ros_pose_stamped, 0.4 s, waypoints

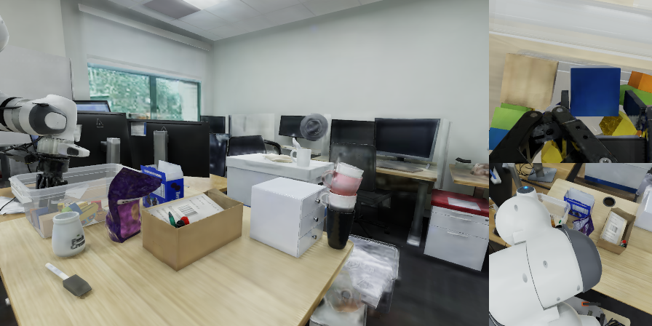R 370 312 61, -21 -1 -98, -10 100 1, 60. Camera 138 -597 360, 81 56 -19, 57 -82 3
pose: {position: {x: 0.3697, y: 0.3117, z: 0.0612}, orientation: {x: 0.048, y: -0.993, z: 0.002, w: 0.104}}
gripper: {position: 0.0596}

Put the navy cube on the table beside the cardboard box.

pose: {position: {x: 0.3647, y: 0.3096, z: 0.0509}, orientation: {x: 0.050, y: -0.993, z: 0.003, w: 0.106}}
gripper: {position: 0.0592}
